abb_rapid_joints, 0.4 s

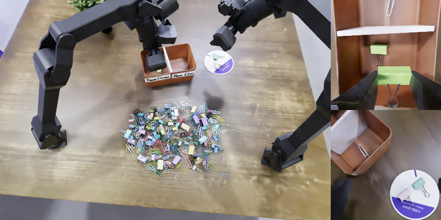R joints -41 105 103 -62 -16 -30, 369 -162 210, 25 44 -86, 87 -50 0, 86. L joints 21 127 125 -78 0 26, 314 52 140, 12 -14 -98, -95 -29 -8, 29. Camera -108 -23 678, 37 4 -93, 9 -100 0
T_ROB_R: MoveAbsJ [-41.1,105.2,103.4,-62.4,-16.5,-29.7], vmax, fine, tool0;
T_ROB_R: g_MoveTo 86.0;
T_ROB_L: MoveAbsJ [20.7,126.8,125.3,-77.6,0.0,25.6], vmax, fine, tool0;
T_ROB_L: g_MoveTo 28.8;

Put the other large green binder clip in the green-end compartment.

T_ROB_R: g_MoveTo 85.8;
T_ROB_L: MoveAbsJ [20.7,129.2,125.6,-77.9,0.1,25.6], vmax, fine, tool0;
T_ROB_L: g_MoveTo 23.2;
